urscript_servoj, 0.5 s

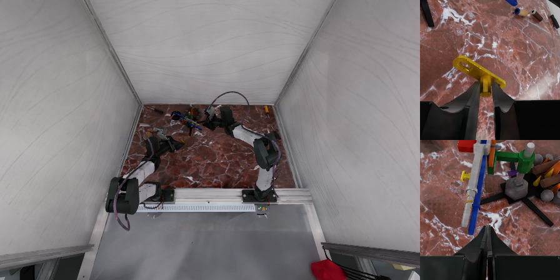R joints 29 108 74 11 -34 -15, 416 32 169, 39 86 -33, 92 -40 3, 0. L joints -5 64 18 27 35 -31, 291 175 132, 74 -62 -26, -35 -68 64, 11. Camera -178 4 964, 51 -1 -86, 0 -100 1
servoj([0.5114, 1.8818, 1.2897, 0.1834, -0.5905, -0.2617]) # right
rq_move(255) # right
servoj([-0.0825, 1.1143, 0.3127, 0.4761, 0.6070, -0.5473]) # left
rq_move(224) # left

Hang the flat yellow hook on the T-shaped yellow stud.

servoj([0.5281, 1.8845, 1.3175, 0.2027, -0.5820, -0.2676]) # right
servoj([-0.3111, 1.3828, 0.2866, 1.1580, 0.2550, -0.8269]) # left
rq_move(255) # left
